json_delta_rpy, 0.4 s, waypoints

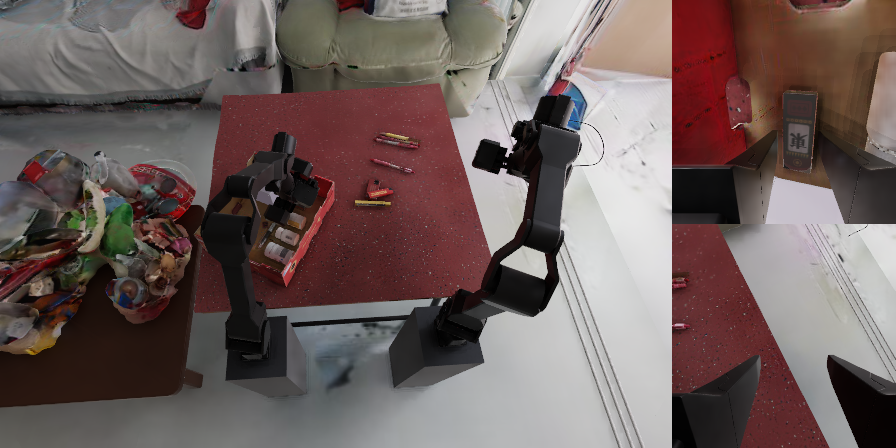R 308 -386 221, 45 -23 -86, -45 -89 1, 50. L 395 134 26, 23 -13 -96, -85 46 -27, 30. Camera -174 43 879, 49 -2 -87, -6 -100 -1

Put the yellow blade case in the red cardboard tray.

{"right": {"position": {"x": 0.1, "y": 0.1, "z": 0.1}, "rotation": {"roll": 0.0, "pitch": 0.0, "yaw": 0.1}}, "left": {"position": {"x": -3.1, "y": -11.9, "z": 88.9}, "rotation": {"roll": 0.1, "pitch": 2.4, "yaw": 2.6}}}
